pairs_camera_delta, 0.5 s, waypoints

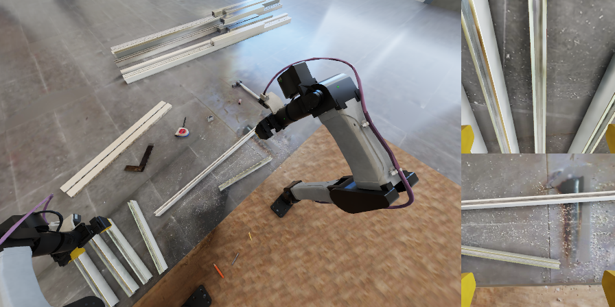R 146 -110 516, -29 10 95, 75 -59 29, 92. L -523 325 511, 0 45 89, 64 -69 35, 93. Camera 729, 0 -44 -90

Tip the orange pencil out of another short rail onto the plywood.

done
